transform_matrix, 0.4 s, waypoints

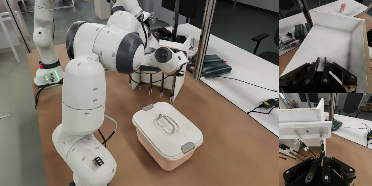R 608 -178 261, 58 44 -69, 61 -80 0, 7. L 630 93 333, 42 -30 -86, -56 -83 1, 23. Camera -12 -938 878, 36 70 -62, 89 -46 -1
right matrix: 0.548 0.606 0.576 0.608 0.414 -0.795 0.443 -0.178 0.727 -0.004 -0.686 0.261; gripper: 0.007
left matrix: 0.709 -0.562 0.425 0.630 -0.479 -0.827 -0.295 0.093 0.517 0.006 -0.856 0.333; gripper: 0.023

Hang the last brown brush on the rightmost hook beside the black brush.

right matrix: 0.548 0.605 0.578 0.613 0.412 -0.796 0.443 -0.175 0.728 -0.005 -0.685 0.256; gripper: 0.000
left matrix: 0.717 -0.564 0.409 0.633 -0.488 -0.826 -0.283 0.096 0.497 0.003 -0.867 0.303
